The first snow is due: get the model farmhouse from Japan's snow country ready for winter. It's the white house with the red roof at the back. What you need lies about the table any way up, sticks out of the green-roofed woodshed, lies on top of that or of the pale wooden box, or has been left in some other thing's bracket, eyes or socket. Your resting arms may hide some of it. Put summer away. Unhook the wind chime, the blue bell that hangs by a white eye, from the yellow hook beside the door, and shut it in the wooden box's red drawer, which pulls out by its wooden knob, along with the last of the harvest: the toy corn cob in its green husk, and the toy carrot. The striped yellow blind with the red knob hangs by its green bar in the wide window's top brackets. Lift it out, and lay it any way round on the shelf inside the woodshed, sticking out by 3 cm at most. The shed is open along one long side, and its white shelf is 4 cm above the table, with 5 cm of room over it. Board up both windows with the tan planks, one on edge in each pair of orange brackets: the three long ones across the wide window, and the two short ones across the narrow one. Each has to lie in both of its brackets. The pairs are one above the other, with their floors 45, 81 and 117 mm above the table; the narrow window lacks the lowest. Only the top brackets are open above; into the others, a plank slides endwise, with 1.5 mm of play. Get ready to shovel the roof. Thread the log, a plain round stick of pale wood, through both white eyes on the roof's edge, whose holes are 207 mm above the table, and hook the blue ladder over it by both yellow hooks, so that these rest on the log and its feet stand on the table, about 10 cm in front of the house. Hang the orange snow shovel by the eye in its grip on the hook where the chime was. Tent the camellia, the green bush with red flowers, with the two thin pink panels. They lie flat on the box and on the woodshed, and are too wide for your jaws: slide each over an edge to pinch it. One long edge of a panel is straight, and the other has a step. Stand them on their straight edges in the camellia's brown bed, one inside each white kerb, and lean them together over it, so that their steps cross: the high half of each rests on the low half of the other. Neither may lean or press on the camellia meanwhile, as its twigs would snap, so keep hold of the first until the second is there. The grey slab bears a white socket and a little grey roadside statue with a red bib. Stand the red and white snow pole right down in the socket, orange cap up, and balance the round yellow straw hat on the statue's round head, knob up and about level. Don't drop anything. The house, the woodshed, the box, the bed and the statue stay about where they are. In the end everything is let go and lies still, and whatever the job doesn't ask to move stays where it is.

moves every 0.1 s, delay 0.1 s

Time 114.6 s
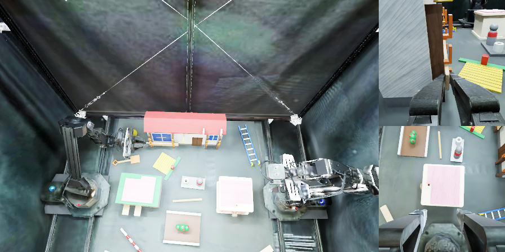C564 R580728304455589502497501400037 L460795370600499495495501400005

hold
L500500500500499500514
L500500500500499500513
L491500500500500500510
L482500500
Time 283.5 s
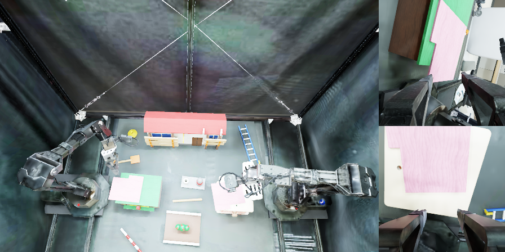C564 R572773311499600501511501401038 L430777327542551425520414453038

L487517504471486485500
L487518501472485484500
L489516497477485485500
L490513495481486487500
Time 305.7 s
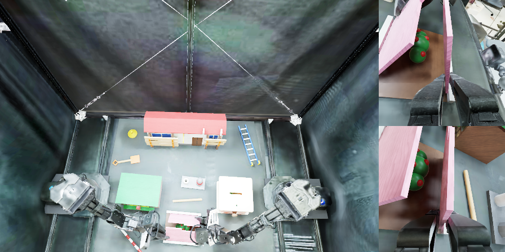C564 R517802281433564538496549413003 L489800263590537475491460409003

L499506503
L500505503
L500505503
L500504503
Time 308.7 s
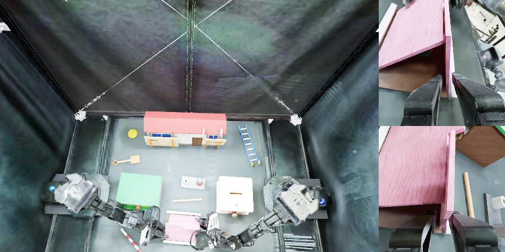C564 R517803279433560543498557418011 L488802265589536471493448415010

L500499499
hold
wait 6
R500500501500500500510 L500500499500500500510
R500500501500500500510 L500500499500500500510
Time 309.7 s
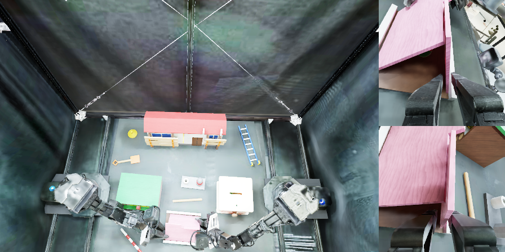C564 R517803279433560544498557418014 L488802265589536472494448415014

R500500501500500500506 L501500499500500500506
L500499499
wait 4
R503499499 L498499500
R506498498 L495499500
R508496497 L492499500
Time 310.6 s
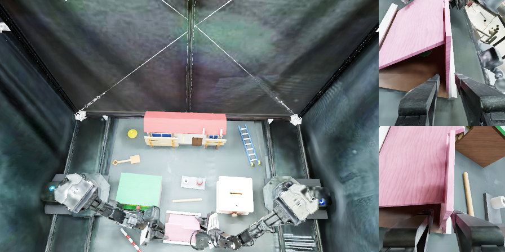C564 R517803280434560544498557418020 L487802264589536472494448415019

R509495496 L490500501
R510494494 L489499502
R510494494 L489499502
R511494493 L487499503
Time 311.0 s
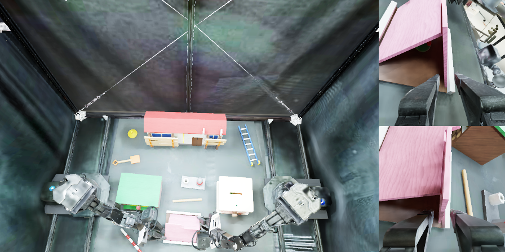C564 R520801279434560544497557418020 L485802264589536471493448415019

R511495494 L486497502
R512493493 L486497502
R514490493 L488497501
R513490494 L492499501
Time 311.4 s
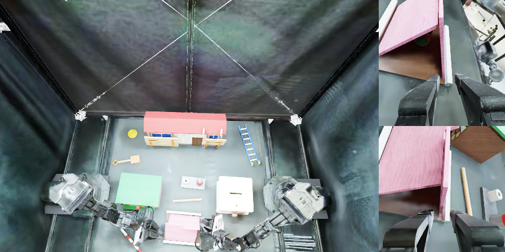C564 R523799278434560544497557418020 L481801264589536471493448415019

R511492495 L495500502
R508496496 L497501503
R504498497 L498501503
R503499497 L498501503
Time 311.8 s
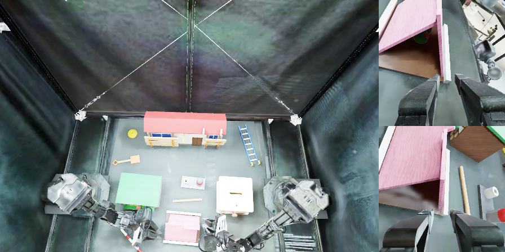C564 R525797277434560544496556417020 L480801264589536471493448415019

R503499498 L498500502
R503500498 L499500502
R503499498
R502499498
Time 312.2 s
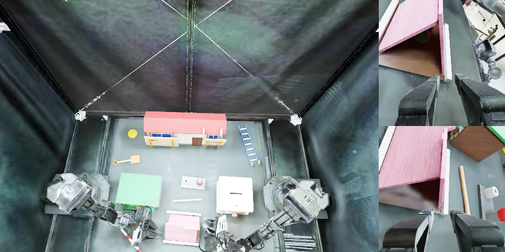C564 R525797277434560544497557418020 L480801264589536472493448415019

R501499498
hold
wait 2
R500493511499502495500
R500486521498505490500
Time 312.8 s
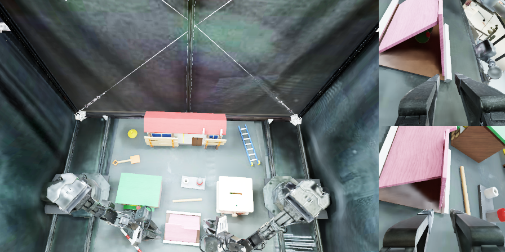C564 R526797277434562544500558418020 L480801264589536472493448415019

R495476537492507484518
R491469546485508479518
R480483542480513478511
R473500533478518478500
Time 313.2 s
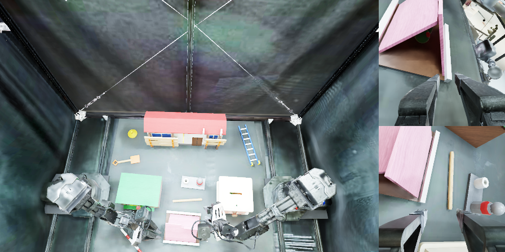C564 R525790291457581540508548413037 L480801264589536472493448415019

R465518526476516477500
R461528524474512476500
R463526521475509480500
R468522517477507484500
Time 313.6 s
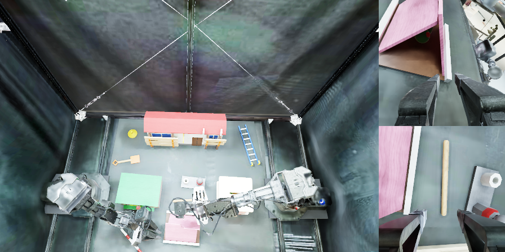C564 R515797301489597520506521402038 L480801264589536472493448415019

R475514509482505490500
R480509504486503494500
R486504502491502498500
R490501501495501500500
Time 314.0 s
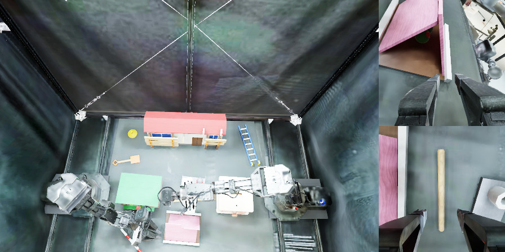C564 R510802303501600503504503400038 L480801264589536472493448415019

R492499502
R493499502
R492499503
R492499503
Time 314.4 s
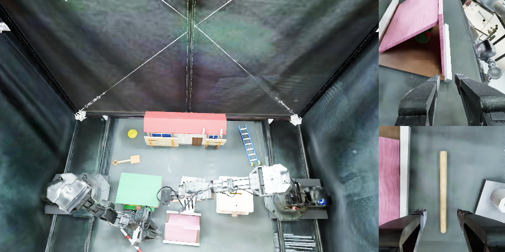C564 R509802302501600502504502400038 L480801264589536472493448415019

R494499503
R497500501
R498500500
hold
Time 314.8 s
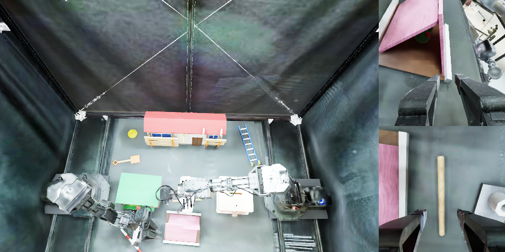C564 R508801303500600501504501400038 L480801264589536472493448415019

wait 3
R500508500503500500500
R500515499505500500500
R501520498504501499500
R503520496503500499500
